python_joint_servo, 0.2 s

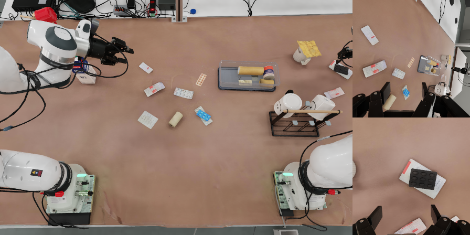R joints -14 32 -18 -105 13 134 -25, 562 -851 102, 0 -1 -100, -22 -98 1, 89. L joints -10 -8 -11 -140 -74 139 21, 485 236 289, 20 -74 -64, 18 -61 77, 63. Camera -85 18 1038, 36 1 -93, 0 -100 -2
right.servo_j([-0.242, 0.555, -0.308, -1.826, 0.234, 2.344, -0.442])
right.gripper.move(0.089)
left.servo_j([-0.171, -0.143, -0.195, -2.444, -1.293, 2.419, 0.359])
left.gripper.move(0.063)

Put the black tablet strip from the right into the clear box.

right.servo_j([-0.271, 0.637, -0.309, -1.720, 0.268, 2.313, -0.390])
left.gripper.move(0.062)
